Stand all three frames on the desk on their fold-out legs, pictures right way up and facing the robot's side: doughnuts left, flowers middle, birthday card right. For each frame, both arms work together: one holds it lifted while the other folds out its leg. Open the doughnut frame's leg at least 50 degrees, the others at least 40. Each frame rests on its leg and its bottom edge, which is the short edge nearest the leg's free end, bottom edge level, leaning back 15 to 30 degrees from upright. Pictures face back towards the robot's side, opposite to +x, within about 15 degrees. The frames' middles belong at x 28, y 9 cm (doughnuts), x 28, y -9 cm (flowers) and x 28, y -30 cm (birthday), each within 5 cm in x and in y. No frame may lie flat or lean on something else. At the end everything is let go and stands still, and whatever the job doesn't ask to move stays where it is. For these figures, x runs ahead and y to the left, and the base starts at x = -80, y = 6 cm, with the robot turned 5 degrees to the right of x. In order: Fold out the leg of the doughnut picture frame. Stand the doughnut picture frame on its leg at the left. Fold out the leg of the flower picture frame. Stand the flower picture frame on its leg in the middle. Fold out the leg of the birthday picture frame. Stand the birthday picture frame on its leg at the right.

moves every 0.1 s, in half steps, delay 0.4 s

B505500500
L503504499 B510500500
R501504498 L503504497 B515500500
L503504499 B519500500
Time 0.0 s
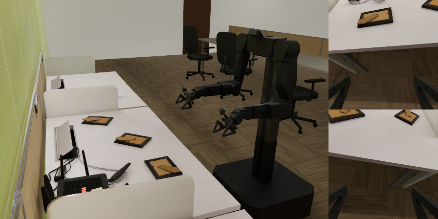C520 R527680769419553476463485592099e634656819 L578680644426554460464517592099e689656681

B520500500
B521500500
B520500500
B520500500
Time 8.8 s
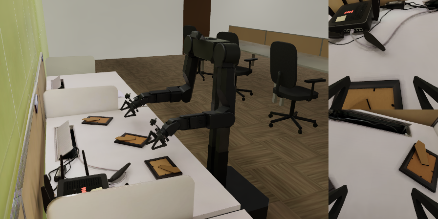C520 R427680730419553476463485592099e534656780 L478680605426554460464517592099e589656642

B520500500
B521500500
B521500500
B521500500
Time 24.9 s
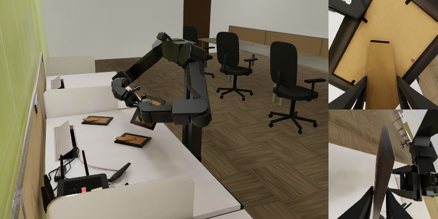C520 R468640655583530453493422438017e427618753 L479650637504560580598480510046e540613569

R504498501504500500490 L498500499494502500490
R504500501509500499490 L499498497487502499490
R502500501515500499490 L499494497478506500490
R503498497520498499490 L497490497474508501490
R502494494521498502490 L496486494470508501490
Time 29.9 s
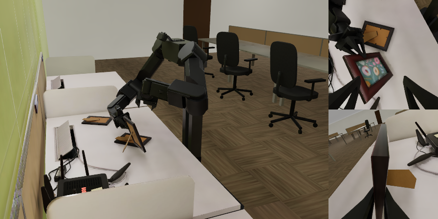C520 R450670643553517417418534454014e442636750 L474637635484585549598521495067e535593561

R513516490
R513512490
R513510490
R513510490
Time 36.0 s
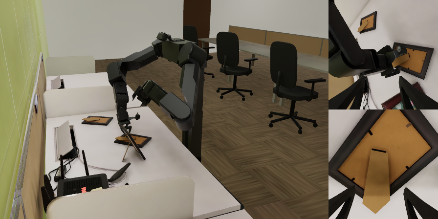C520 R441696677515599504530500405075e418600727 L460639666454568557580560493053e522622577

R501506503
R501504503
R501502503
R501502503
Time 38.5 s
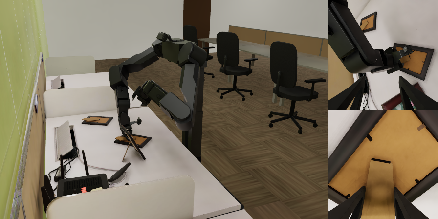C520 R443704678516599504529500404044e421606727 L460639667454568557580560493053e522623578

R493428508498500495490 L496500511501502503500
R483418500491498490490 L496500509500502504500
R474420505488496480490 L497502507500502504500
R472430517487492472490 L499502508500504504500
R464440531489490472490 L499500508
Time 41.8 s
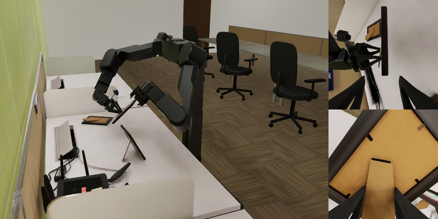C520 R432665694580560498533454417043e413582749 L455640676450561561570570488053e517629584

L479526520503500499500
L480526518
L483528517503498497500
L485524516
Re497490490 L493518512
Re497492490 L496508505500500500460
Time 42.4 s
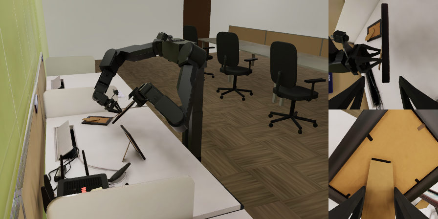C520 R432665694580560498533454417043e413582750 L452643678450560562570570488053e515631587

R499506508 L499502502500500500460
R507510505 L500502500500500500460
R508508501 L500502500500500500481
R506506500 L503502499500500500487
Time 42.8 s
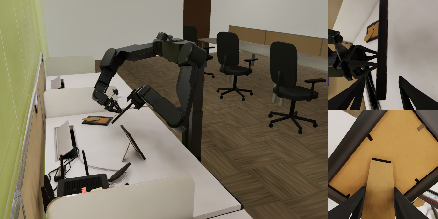C520 R431663693580560496532452418043e412581749 L449647681450560562571570489040e514633589

R504506501 L501502498500500500487
R504504501 L501502496500498500487
R501504503500502504490 L498502499502496494490
R497502501498504510490 L497500501502496490490
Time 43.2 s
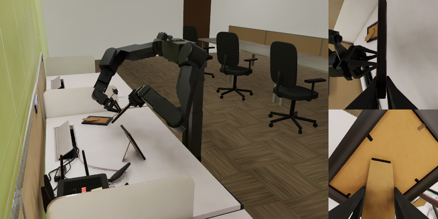C520 R431664694580560497533453418043e412580749 L449647681450560563571570490014e513633590

R492498505497508520490 L491500501505492482490
R486492508494512528490 L485496505508490479490
R480484512493510529490 L482494508508490479490
R482482508491510529490 L481494505508490479490
R482484508490510531490 L480494501506490479490
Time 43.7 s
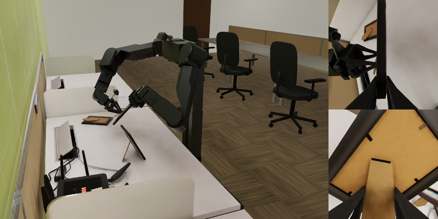C520 R432666693576565495533455417043e412579751 L450649681453564561577563493014e513633590

R484484509491510529490e511488556 L482494502506490479490
R486484508495506519526e508496542 L485492501504494491490
R494490504497504507526 L492494499
R498494499497502501520 L496496499
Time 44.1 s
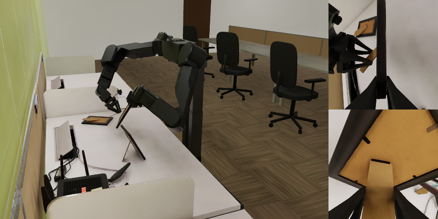C520 R430665695561578487536458417043e413575757 L448650682461568561588548503014e510634593

R502492494 L496494500
R500492496 L497494501
R500492494 L497494501
R499494497 L496494500
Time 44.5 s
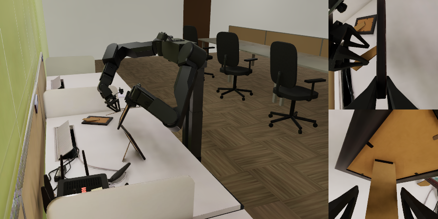C520 R427664696554583485537461416066e414574762 L447650682462570561590544505014e508634594

L496496500
L496496499
L497496501
L498498499
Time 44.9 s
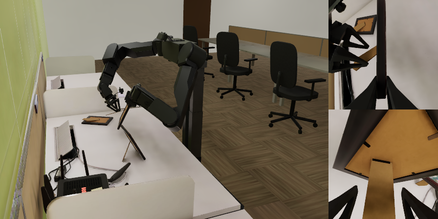C520 R428663695554583484537460416068e414574762 L447649682463570561590544505014e508634594

hold
R483488511500500504500 L496500494500496494490
R469476520500500506500 L494504489502492488490
R448472536501502513500 L489506483503488480490
R434476543504502519500 L489512474503484471490
R452486535504502512500 L486510475499488480490
R456504543506504513500 L486510475500488478490
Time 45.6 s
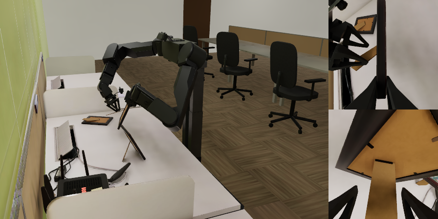C520 R427663697553583484537460416068e414573764 L446649682463570561591542507014e508634593

R449514553506502517500 L490508475503486469490
R457508545506504513500 L492510477500488478490
R452514546507506516500e509504527 L490514475500488478490
R447522548505504519500e511510528 L496518471501488470490
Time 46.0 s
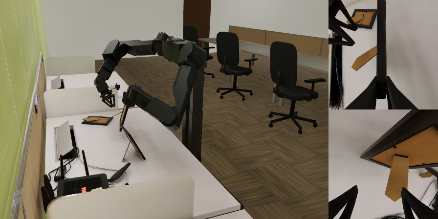C520 R418659703545588484541464416068e415569769 L444649679470574560595526516014e506632593

R461518539502508511500 L493514474500490478490
R457524545506506513500 L489522468498490478490
R452528548506504517500 L496526466501488468490
R461526545506506513500 L493524469499490476490e490470477
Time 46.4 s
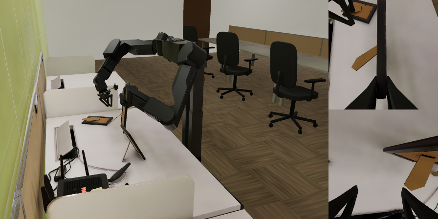C520 R409661712534593487546471416068e417568774 L443649675480577560597506525014e504630592

R465532557508506512500 L492528465499490476490e489466474
R456536558507504516500 L497532463499490470490
R463532552506506511500e509520521 L495532468499490476490
R463532557508508512500e511520521 L495536468499490476490
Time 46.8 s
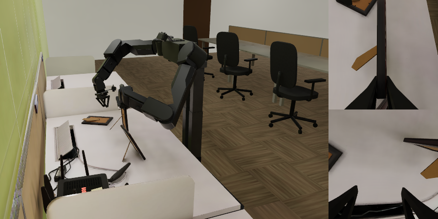C520 R403664717525596487547476415068e419569778 L440651671487579560595491531014e502628590

R466528545504506512500 L498534471500492477490e487470484
R461518539504504512500 L494532472497492480490e481466482
R465516534503506510500 L498530467495494481490
R481514527504504506500 L503530482500496489490
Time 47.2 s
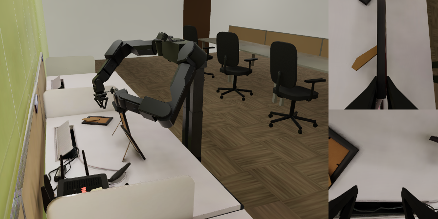C520 R397671728515598490548484414068e420571781 L439656666498579561589473537014e499622587

R490510520 L505534491
R492504510 L508530497e496492494
R493502508 L510530497e496490494
R493502508 L512530492495502496490
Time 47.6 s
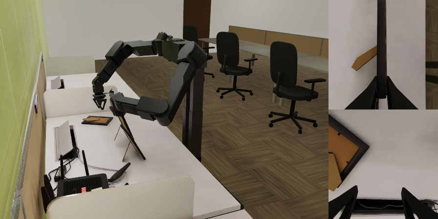C520 R392673732508599490548488413068e421573783 L437659662504579562584464541014e497619586

R493502508 L502522488
R493502508 L502524488
R495502507 L505520493
R499502504 L508516495
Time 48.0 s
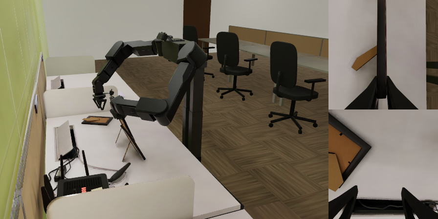C520 R392673732508599491548488413068e421573784 L438663664505578562584463540014e496618586

L510512497
L511512498
L511512500
L511512500
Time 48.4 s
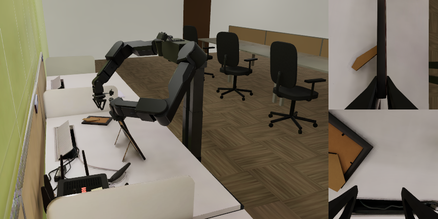C520 R391673733508599491547489413068e421573784 L437665662504579562583464541014e496618586

L507508498
L505506498
L503506497
L503504497
L501502498
hold
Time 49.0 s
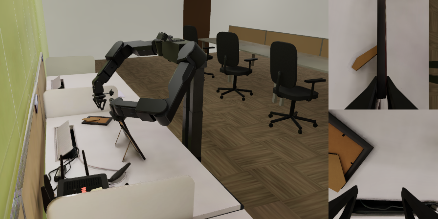C520 R391674733508599492547489413068e421573784 L438666662504579561584464541014e496618586

hold
hold
R499500497500500500509 L500504500500500500531
R498500499500500500509 L500506500500500500531
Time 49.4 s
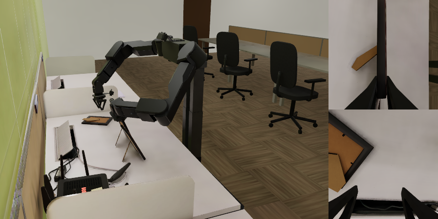C520 R391674733508599492547489413068e421573784 L438666662505579561584463541014e496619586

R499500497500500500505 L500506500500500500526
R501500498 L501506498498500499507
L501488487
L499472476
R492508510 L491450473498496506500
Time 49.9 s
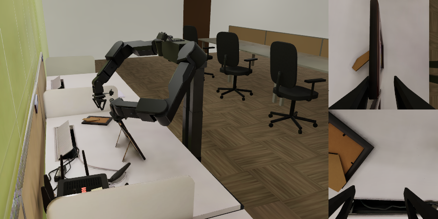C520 R391673733508599492547489412075e421573784 L438666662504579562584464541043e496618586

R481516521 L481434482493494512500
R464526544503502503500 L473432520491498522511
R456534558504502506500 L469442548489500528511e469484507
R466534555505504504500e504526506 L477456555491502522507e467488513
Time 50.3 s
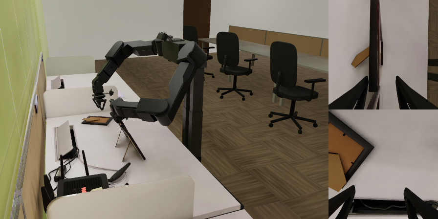C520 R391673733508599491547489413075e421573784 L439665659505580560583463542043e497618584

R465536557507504505500 L479458565491508524500
R462536549502502507500 L475464570491510529500
R463526541502504507500 L485470561496510522500
R467532541503504508500 L488472558495512524500
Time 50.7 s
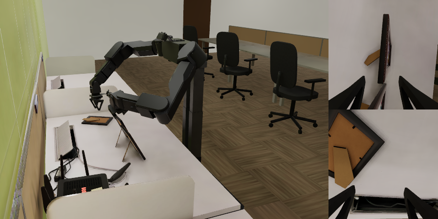C520 R383676740505600492549490413075e422575784 L433656659492584553583476550053e496614583

R468544537502500511500 L484478552491512529500
R478540528502500507500 L492478548497512520500
R484540524502500505500 L497480548497512518500
R479538515502498507500 L493486536496510522500
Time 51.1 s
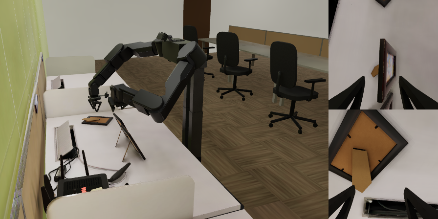C520 R376682751499600494548495412075e422579784 L428652669477586546588497548053e490615588

R483542517502500505500 L498488540497512518500
R491532512 L502490533499510513500
R495528502 L502492522500506506500
R497528492 L501492513
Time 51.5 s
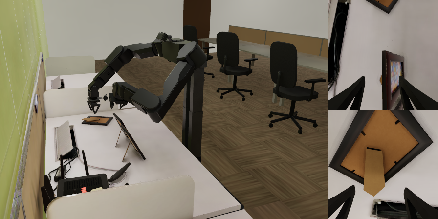C520 R372688757494600495548498412075e422582782 L426650675469584545590510543053e487615590

R501530485 L501494513
R506528485 L502494511
R502522488 L502494511
R502522490 L502494511
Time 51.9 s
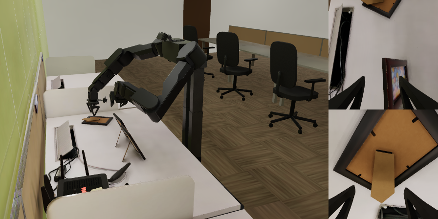C520 R370693761492600496548500412075e422586780 L426649679465582545590517539053e486616592

R501522485 L501494509
R504522484 L500496504
R504516484
R504510484
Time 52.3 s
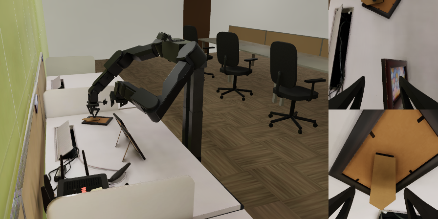C520 R370697761492600497548501412075e421589777 L426649679465582545591517539053e485616592

R502506484
R502506484
R502506484
R503506486
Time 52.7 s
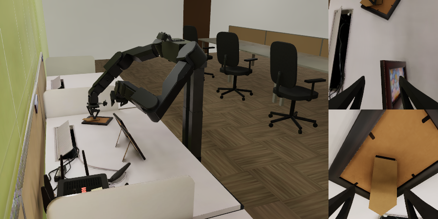C520 R370699761492600497548501412075e421591776 L426649680465582546591517538053e485616592

R503504493
hold
hold
hold
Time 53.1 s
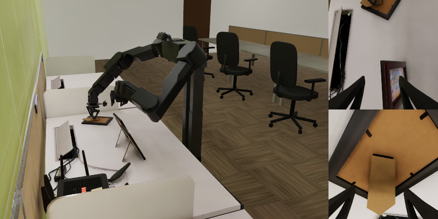C520 R370700759492600496548500413076e421592775 L426648680465582546591517538053e485616592

R501508498
R503514499501500503500
R503520497
R505520498
R503518499
R499516502
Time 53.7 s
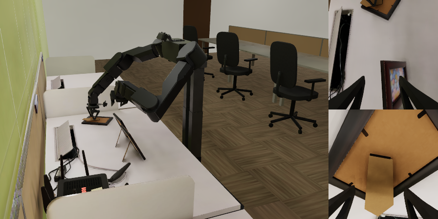C520 R370700759492600496548500412076e421593775 L426648680465582546591517538053e485616592

R497512503
R497510503
R502510501501502498460
R506510500501502498460
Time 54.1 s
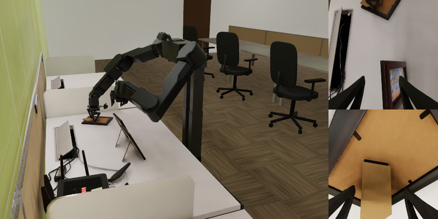C520 R371704758492600496548500413076e421595773 L426648680465582546591517538053e485616592

R508510501501500498466
R511510498501498498483
R511510500501498498484
R511510498501498498484
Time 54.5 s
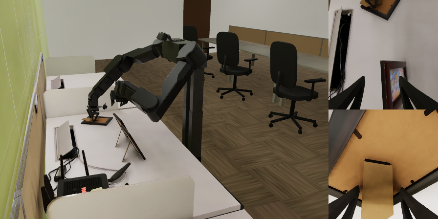C520 R369704758491599495547500412054e421596772 L426648680465582546591517538053e485616592

R511482500 L498500510500506511500
R509452499 L498500523499512519500
R517430483497494490490 L507502533499516519500
R511416483496496488490 L506502534500518522500
R504442491498498495490 L508504523502512511500
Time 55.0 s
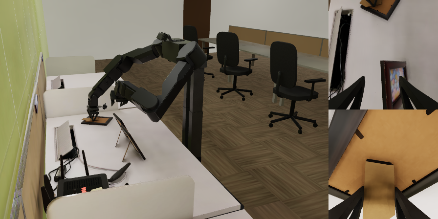C520 R369704758491599496546501411046e421594773 L425648680462581545590522537053e485616593

R519460477496496488490 L507506516499510508500
R536464467496494477490 L506504517499512513500
R528456460493494478490 L507504522501512513500
R523454451493494480490 L507502522501514515500
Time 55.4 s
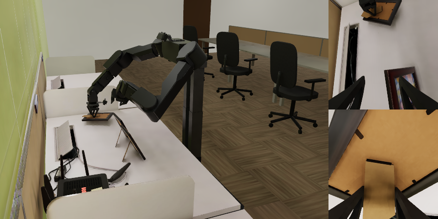C520 R372694753497600495548497413046e420588776 L425647685456575549590534528053e484616594

R529458447494494476490 L508504523499516515500
R530462445493492478490 L509504521499514513500
R529462432491490479490 L509504521501514515500
R532458429490490477490 L509504521501516515500
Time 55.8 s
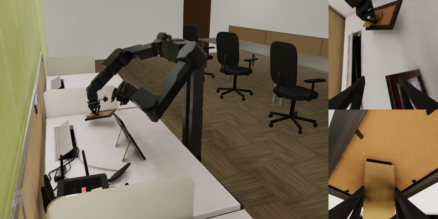C520 R379689747513599493549487414046e420585777 L425647688452571552587544521053e484616594

R527462435491492479490 L510506519499516513500
R528462434492492482490 L507506520499516515500
R529460436493492480490 L507506522501516515500
R529460436491490479490 L505506521501514513500
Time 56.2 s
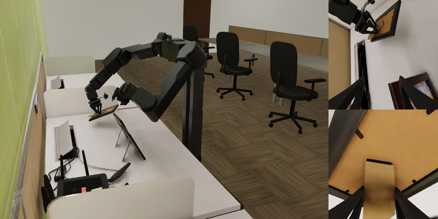C520 R387684739532594491548476416046e419584774 L426647693449565557583555511053e483616595

R511472455493494491490 L503506510500508506500
R507476466494496493490 L501506509500506504500
R511472472495496492490 L496506509500508506500
R510474468495496492490 L498508510500508506500
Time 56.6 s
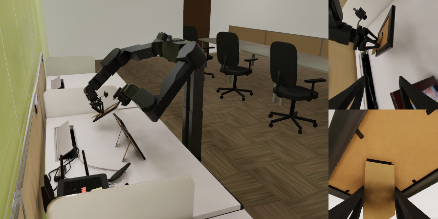C520 R396679727550586489546463419046e417584770 L427647697449558563575566501053e482616596

R509474465495494492490e490482477 L495506507500506506500
R507476471496496494490e490478477 L495510502
R501482485 L493510502497502501500
R503486493499496497490 L492508503499502504500
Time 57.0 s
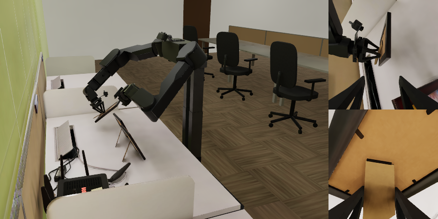C520 R398677724555583488544459420046e416584767 L428647700450555567572569497053e482616596

R510486491500494496490 L491508501499502504500e500506504
R510488487500496496490 L496510500
R507488488500496496490 L496508500500500500500
R505490491 L493506497
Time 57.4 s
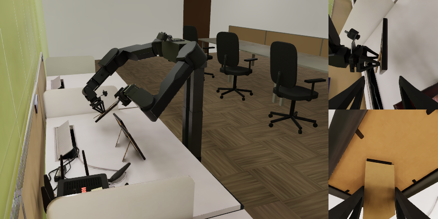C520 R399674718558580486543455422046e415583764 L428647701451554569570572494053e481616597

R501492496 L493506495
R500492500 L493508495
R498492499 L495506496
R498492499 L497504497
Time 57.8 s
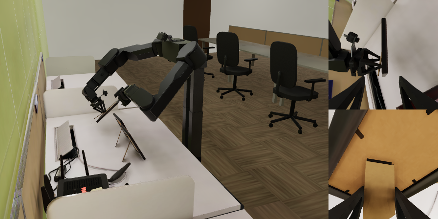C520 R401673716561578487543453423045e415583763 L428647702451553569567574492053e480616598

R500492500
R501494498
hold
hold
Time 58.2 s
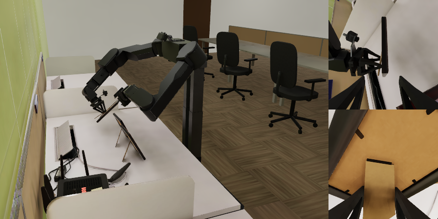C520 R401673716561578487543453423045e415583763 L427648702451553569568573492053e480616598

hold
hold
L493510508
L486518518
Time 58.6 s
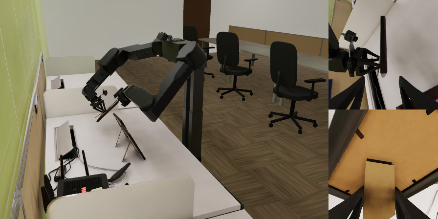C520 R401672716561578487544453423045e415582762 L427648702451553569568573492053e480617598

L484524526500498500500
L484522526
L494520515
L493518512
L493516512498498499500
Re497492492 L495516518
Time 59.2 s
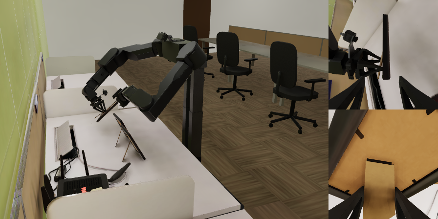C520 R401672716561578487544453423045e415582762 L424650705450552569568573494053e479618601

Re497492492 L502512511500502500460
R497500503 L503508503498502499460
L501508498498500499460
L500504500498500499481
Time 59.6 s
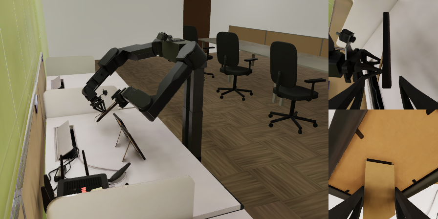C520 R401672716562578487543453423045e415582762 L422652708449552568568573495053e478619604

R501504496 L498502499500500500487
R501502496 L498500499499500502487
L498500499500500500487
R499500497499502504490 L498498499501498496490
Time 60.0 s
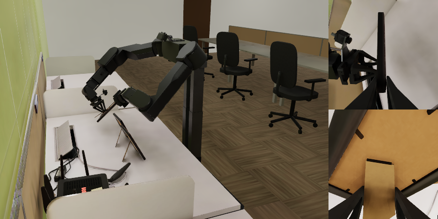C520 R401672717561578487543454423046e414581762 L422654709450553568568573494014e477620605

R499498497495504509490 L496498499504494491490
R500492500492508516490 L497496501507492483490
R501486503490510520490 L495488502511492478490
R503484508490510520490 L495484509513492477490
R503486510490510520490 L495486509511490478490
R505484510490510520490 L495486509511490478490
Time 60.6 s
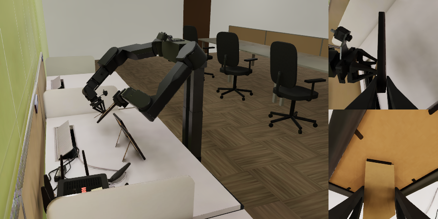C520 R400673715557580484544454423046e415580763 L422655707450555567572569497014e477620605

R505484510490510520490 L495486509513492477490
R505488508493506512524e517498545 L495488509509496488490
R506490507497502503524e513504528 L497490507
R506496502496502499519 L502492505
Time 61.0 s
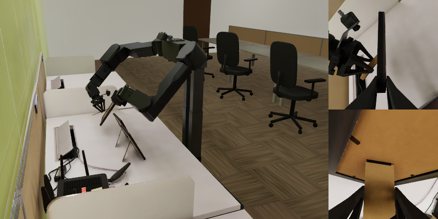C520 R399671715541587474545456422045e417576772 L421654707456559567584554508014e478621606

R503504514 L502492505
R501504515 L502492505
R501502515 L501494503
R499502515 L501496503
